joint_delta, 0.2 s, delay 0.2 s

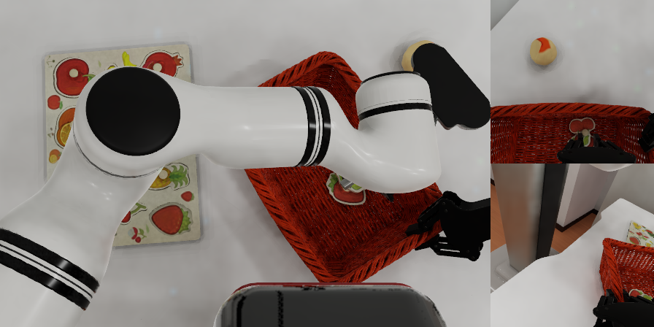R joints 15 76 -125 -72 -65 -73 40, 174 -174 80, -19 72 -67, 81 51 31, 14. L joints -98 -117 -30 -56 -84 60 150, 258 -116 75, 3 -8 -100, -84 -55 2, 20. Camera 139 39 851, 17 2 -99, 1 -100 -2

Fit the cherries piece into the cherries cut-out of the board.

R500500500500500500500496 L499494536484516468461499
